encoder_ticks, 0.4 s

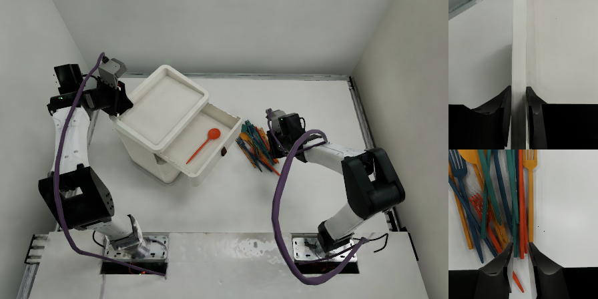R joints 23 92 47 -6 0 1, 341 -164 60, 56 22 -80, 37 -93 0, 15. L joints 19 85 80 -40 43 34, 392 333 266, 71 -48 -52, -55 -83 2, 16. Camera -182 37 964, 50 -1 -87, 0 -100 2
2308,3093,2579,1975,2046,2058,15,2265,3020,2957,1592,2537,2439,16

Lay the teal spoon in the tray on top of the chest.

2327,3131,2598,2035,2017,2021,21,2265,3020,2957,1592,2537,2439,0
